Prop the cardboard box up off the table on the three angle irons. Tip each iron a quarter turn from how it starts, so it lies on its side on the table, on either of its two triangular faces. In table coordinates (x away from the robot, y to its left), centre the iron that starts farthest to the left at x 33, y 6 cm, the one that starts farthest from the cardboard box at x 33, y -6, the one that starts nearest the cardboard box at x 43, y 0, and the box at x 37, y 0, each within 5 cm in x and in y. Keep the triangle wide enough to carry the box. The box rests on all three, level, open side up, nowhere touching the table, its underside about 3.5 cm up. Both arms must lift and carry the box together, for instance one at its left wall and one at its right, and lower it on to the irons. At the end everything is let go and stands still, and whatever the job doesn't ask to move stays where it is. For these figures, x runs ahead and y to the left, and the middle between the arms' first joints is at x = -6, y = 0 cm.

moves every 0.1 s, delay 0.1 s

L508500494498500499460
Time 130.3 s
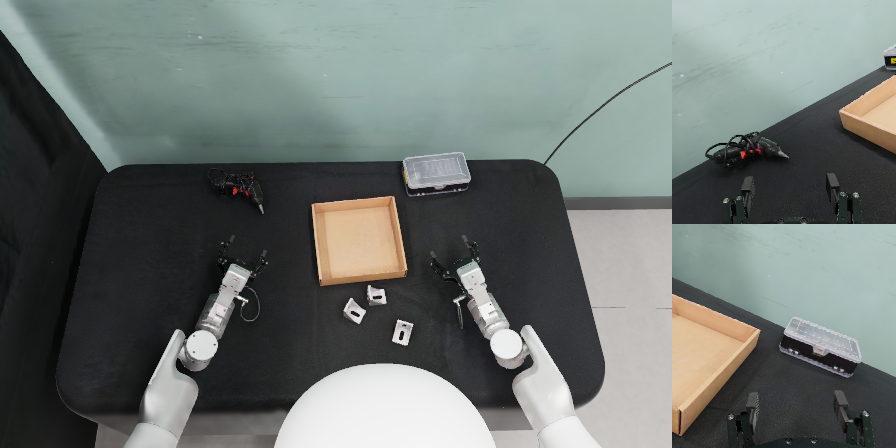C561 R564776387467513594588469535070e608745251 L452775387528513595589533469070e414744249

L516501488497501499461
L523501481497501499472
L526502477496501499491
L530502475496501498500
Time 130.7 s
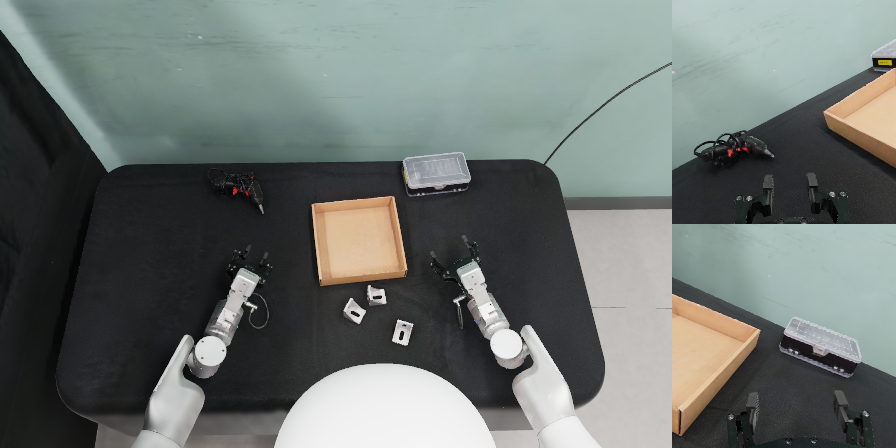C561 R564776387467513594588469535070e608745251 L458775382529517594590530467032e414744246

L518501485
L519501485498501499500
L524501480497501499500
L531502475496502499500
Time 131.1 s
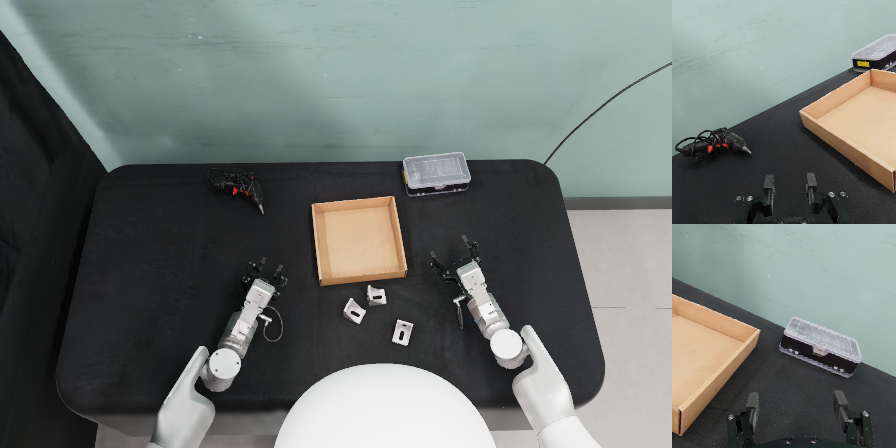C561 R564776387467513594588469535070e608745251 L467776375530520593590527466032e414745242

L519501485
L519500485498501499500
L524500481498500498500
L531501476497501498500
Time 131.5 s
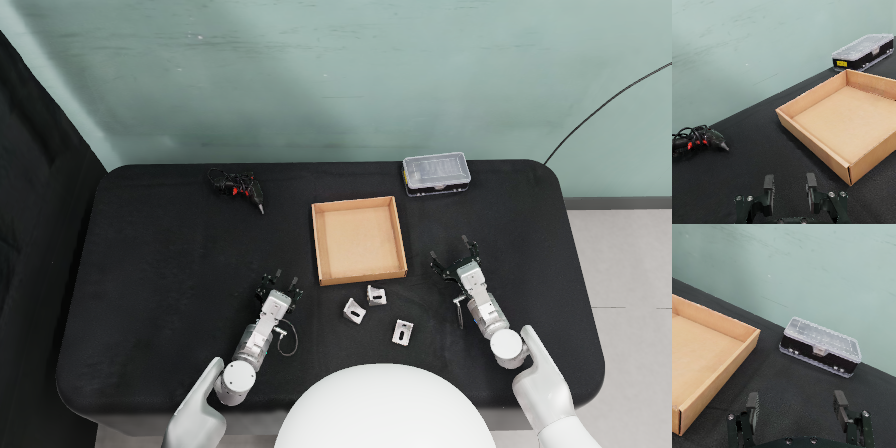C561 R564776387467513594588469535070e608745251 L475776367531523592590525463032e415745238

L519501485
L519500485497501498500
L524501480496501498500
L524501481497501498500
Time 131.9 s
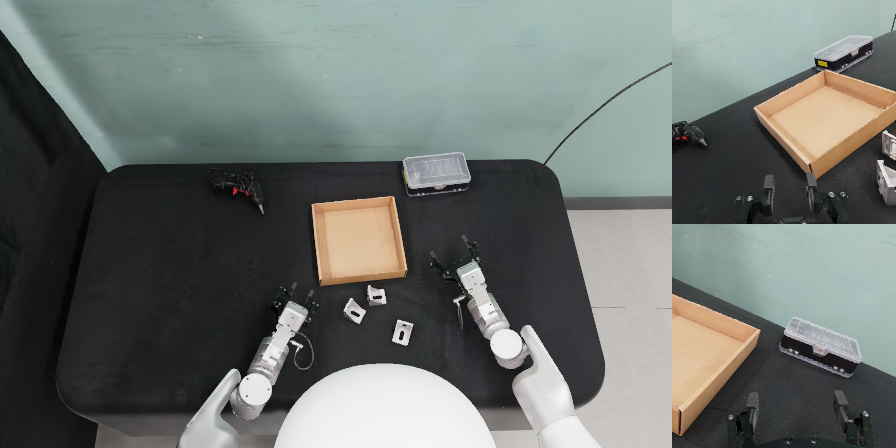C561 R564776387467513594588469535070e608745251 L483776361532526591590523462032e417746235

L520501484496501498500
L521501485495501498500
L518500487495501498500
L514500490495501497500
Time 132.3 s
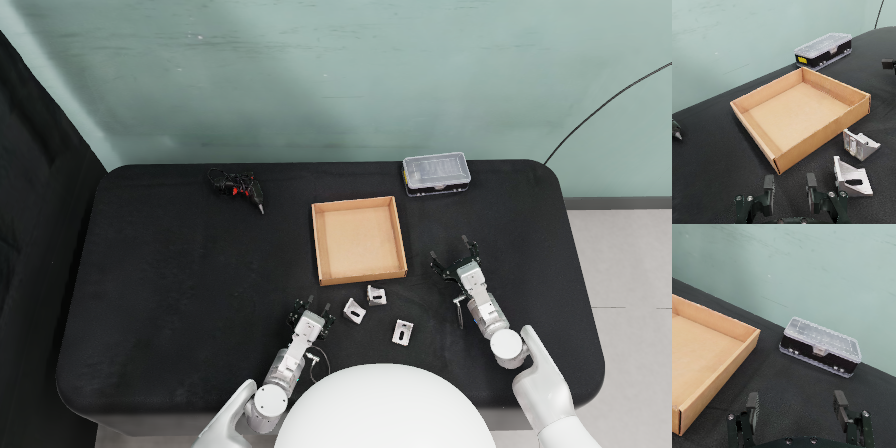C561 R564776387467513594588469535070e608745251 L493777353534532588589518459032e420747232

L510500493495501497500
L510500494494502498500
L509500495495502498500
L507498496496501497500
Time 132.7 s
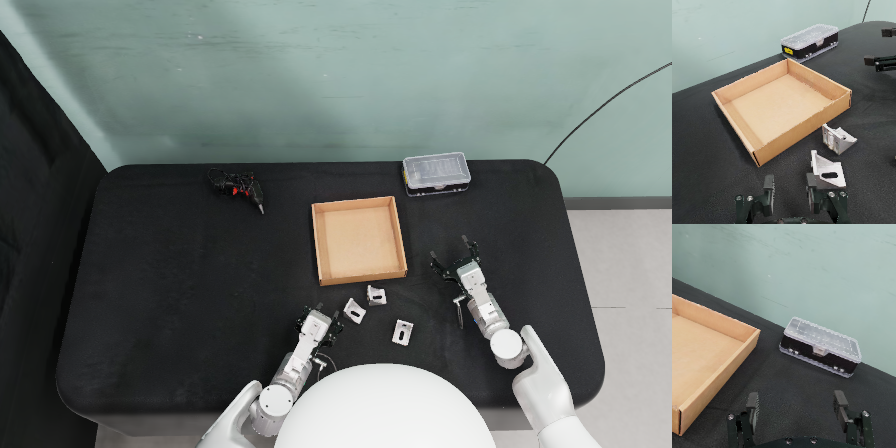C561 R564776387467513594588469535070e608745251 L496778350537538585589512456032e421748232

L507500496495501498500
L507499496495501498500
L505498498497501498500
L505499498497501498500
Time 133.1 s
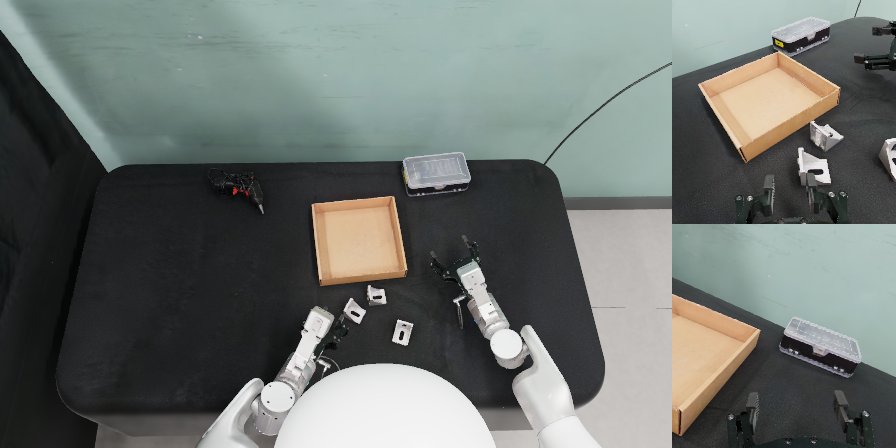C561 R564776387467513594588469535070e608745251 L499778348540543581588506454032e422749232

L506500498496501498500
L505498499
L504499500498500499500
L505502499497500499500
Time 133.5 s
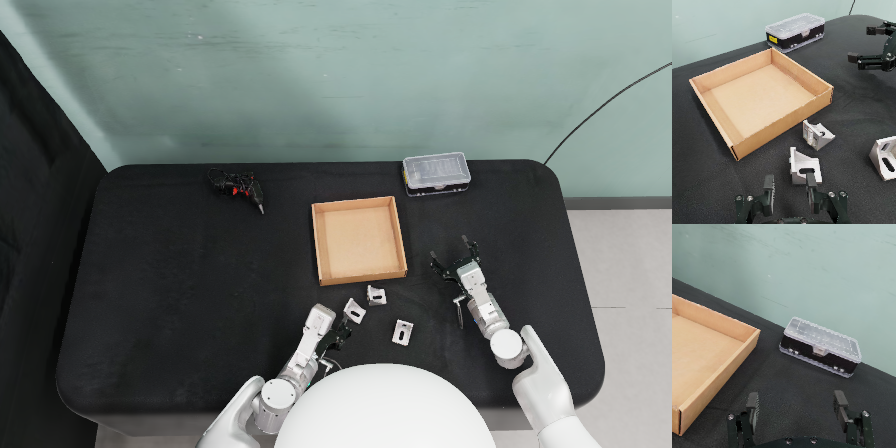C561 R564776387467513594588469535070e608745251 L501779347541546579588502453032e423749233

L504500501
L502499501
hold
hold
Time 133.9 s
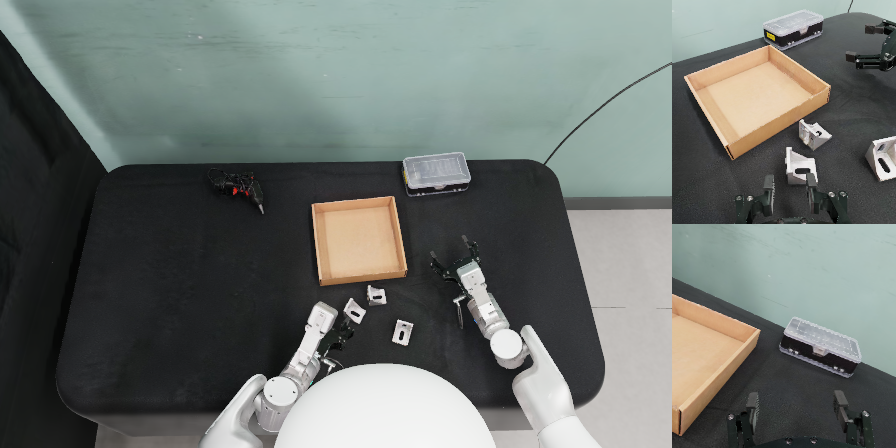C561 R564776387467513594588469535070e608745251 L502779347542547578588501453032e425750234

hold
L504505507
L507510515500501500500
L510513519
L510513521
L507507512
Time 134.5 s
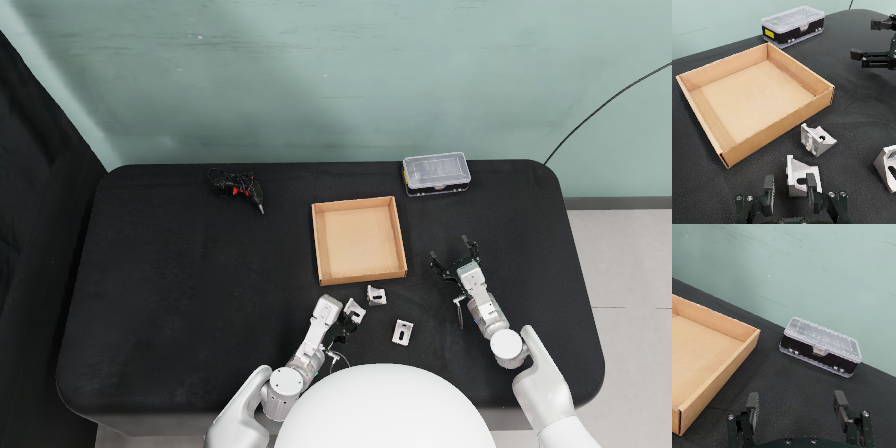C561 R564776387467513594588469535070e608745251 L505783352542547577588501452032e427751238

L505505510
L506507511
L506505510500501500492
L504503507500501499492
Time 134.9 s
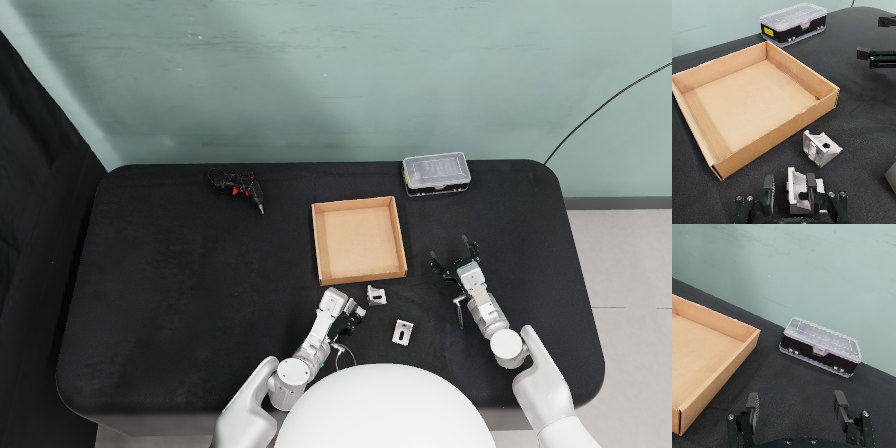C561 R564776387467513594588469535070e608745251 L507786357542547577588501452030e430752242

L502501503500500500471
L501501501500500500475
L501500500500500500486
L500499500500500500495
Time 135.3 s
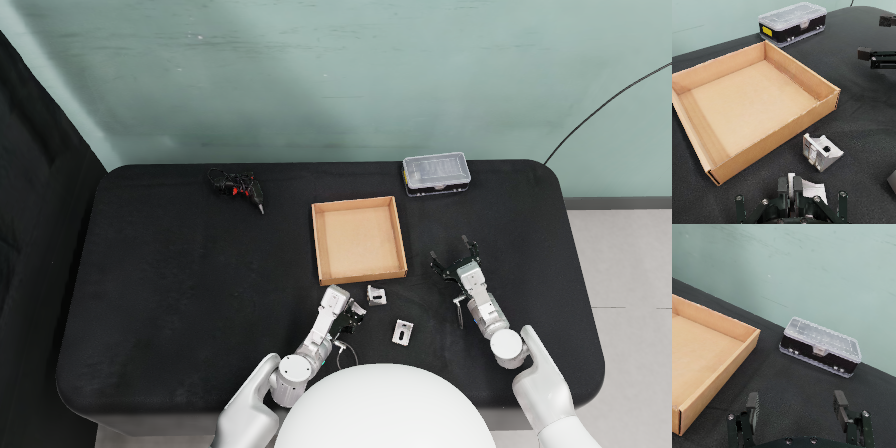C561 R564776387467513594588469535070e608745251 L508787358543547577587500451006e431752244

L500499500500500500495
L500499500500500500495
L501497501500504504495
L502494501500507508495
L502490502501510512495
L503489502501512514495
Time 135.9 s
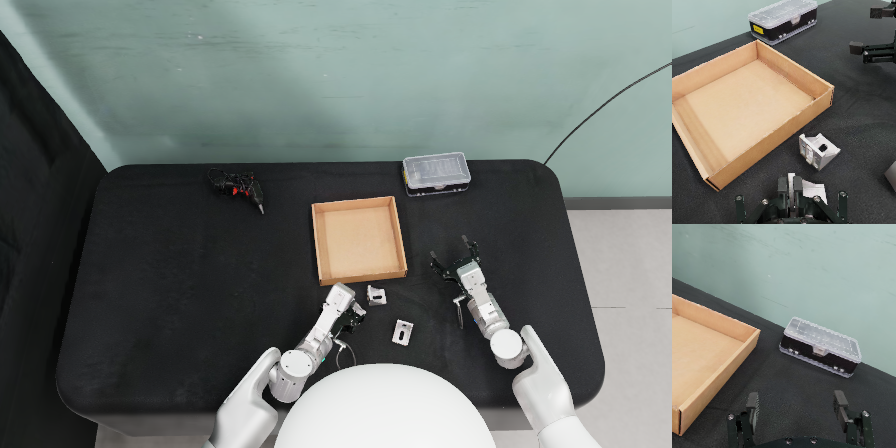C561 R564776387467513594588469535070e608745251 L509786358544551574583507445006e429751247

L502488502501513514495
L502487502501513514495
L500492502501507509495
L499495502501502503495
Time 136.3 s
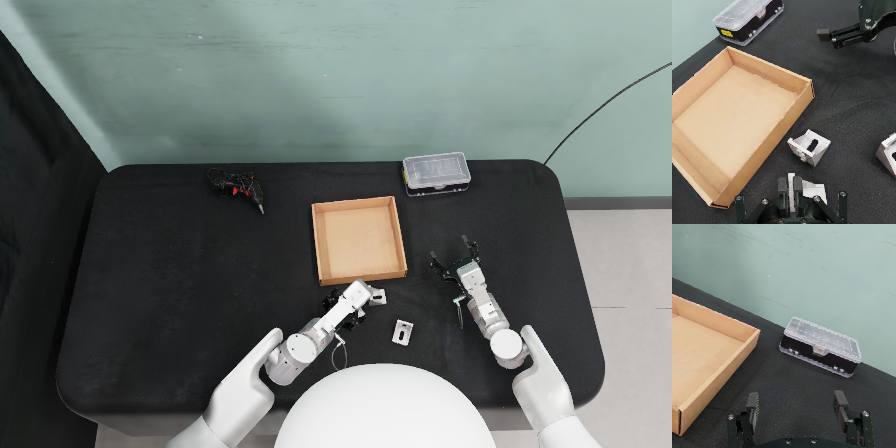C561 R564776387467513594588469535070e608745251 L510782358546559566570521432006e424748257

hold
hold
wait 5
L501497499500505506495
L502494498500511512495
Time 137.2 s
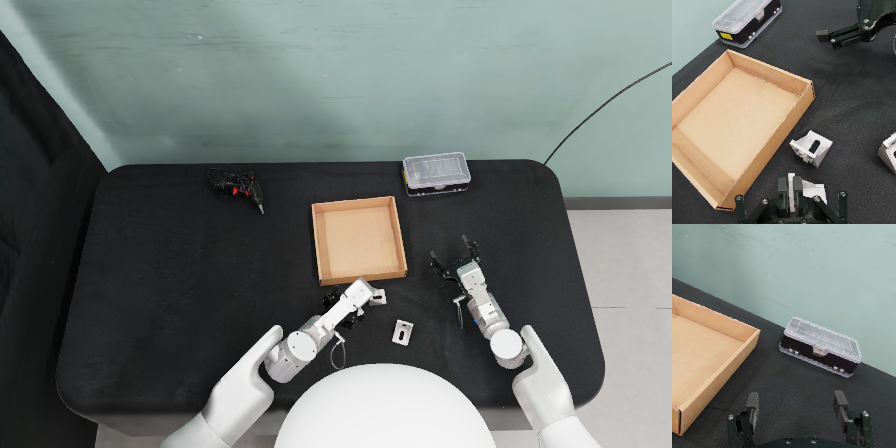C561 R564776387467513594588469535070e608745251 L510781357546561565568524430006e423746260

L501490499501513514494
L499491499501512514494
L499493497501512514494
L499494496501513515494
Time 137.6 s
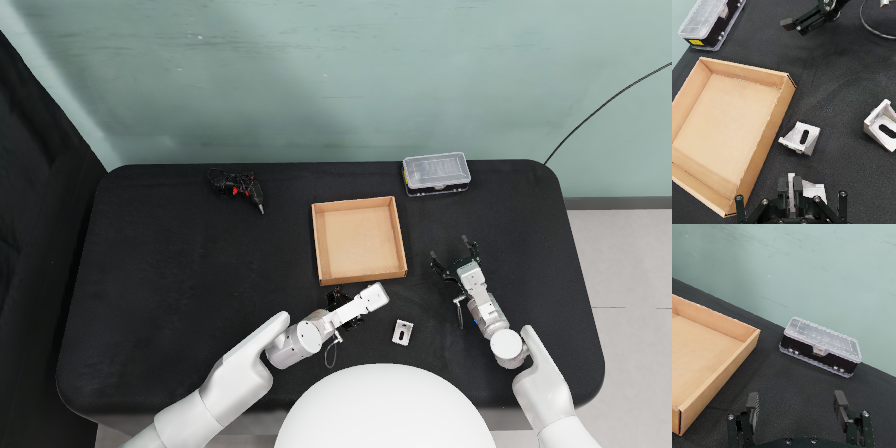C561 R564776387467513594588469535070e608745251 L511779355544570557549535420006e419739270

R499500495498497500461 L499496495501513515494
R497500491497495500461 L498496496501512514494
R498500484496493499473 L498498495501512514494
R496500477495492499492 L498498495501513515494
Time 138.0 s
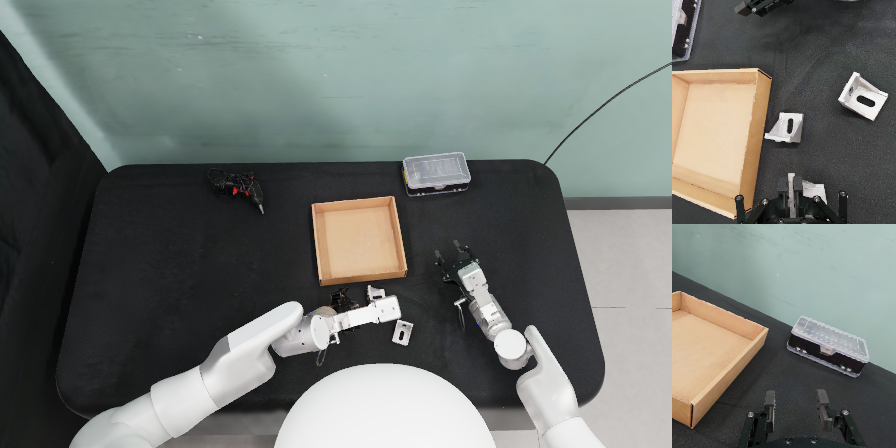C561 R562776384462516591586470541036e610744250 L510779352538578549525543413006e416729281

R496500475495492499500 L498499494501513515494
R495500474495491499500 L497499495501512514494
R496500474495491499500 L499500494501513514494
R497500475495492499500 L499499494501513515494
